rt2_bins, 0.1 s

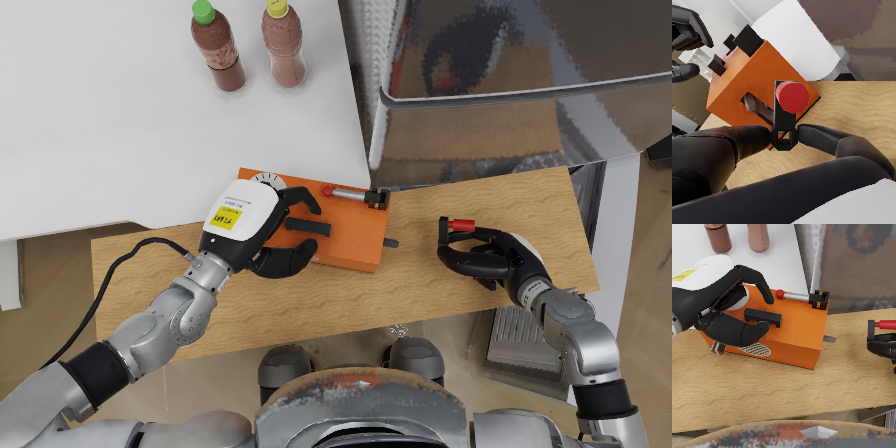R 250 -161 72, 39 89 -24, 60 -44 -67, 22, tips -19 102 187, -18 138 194, -18 100 111, -38 101 108, -57 106 101. L 271 48 156, 1 -78 -63, 96 -16 21, 34, tips 10 97 191, 12 147 197, 12 102 112, 31 108 109, 50 113 101. Camera 117 22 891, 21 -1 -98, -5 -100 0

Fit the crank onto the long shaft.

0 127 133 129 134 128 127 255 128 128 128 128 128 128 128 128 128 128 128 128 128 128 128 128 128 128 128 128 128 157 128 128 128 128 128 128 128 128 128 128 128 128 128 128 128
